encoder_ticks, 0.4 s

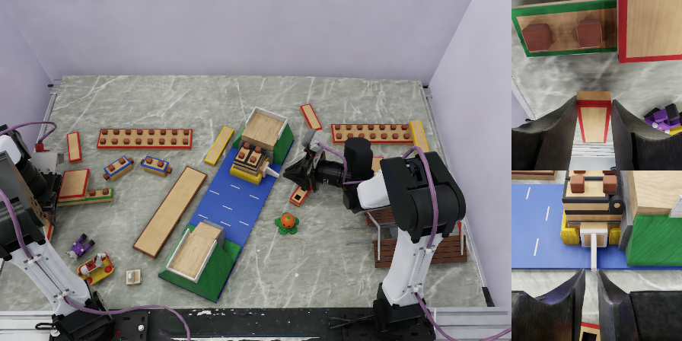R joints 10 110 37 47 -53 -19, 369 -111 59, 41 88 -25, 91 -42 -1, 12. L joints 29 108 70 -55 0 29, 255 474 34, 0 -1 -100, 1 -100 1, 31. Camera -189 9 974, 52 -4 -85, -2 -100 3
2159,3302,2470,2587,1447,1826,12,2373,3277,2848,1422,2045,2381,31

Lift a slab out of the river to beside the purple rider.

2159,3302,2470,2587,1447,1826,11,2384,3289,2842,1444,2048,2386,0
